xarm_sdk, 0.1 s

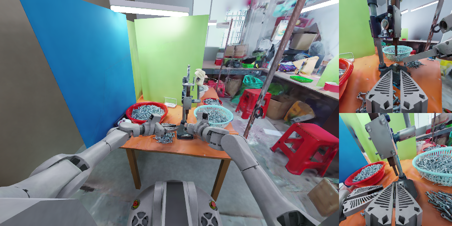R 440 -84 113, 87 26 -42, 14 -94 -31, 5. L 444 -10 88, 50 -81 -30, -85 -53 0, 25. Base. Camera -241 23 594, 87 1 -50, 1 -100 0
right.set_servo_cartesian([440.3, -84.3, 113.2, -143.5, -58.7, -23.9])
right.set_gripper_position(33)
left.set_servo_cartesian([444.2, -10.3, 88.3, 179.6, -72.4, -57.7])
left.set_gripper_position(178)
base.move(0.0, 0.0, 0.0)

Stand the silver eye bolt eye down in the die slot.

right.set_servo_cartesian([443.8, -82.5, 113.0, -150.8, -61.8, -19.8])
right.set_gripper_position(7)
left.set_servo_cartesian([444.1, -10.4, 88.2, 179.5, -72.4, -57.7])
left.set_gripper_position(188)
base.move(-0.2, 0.1, 0.0)
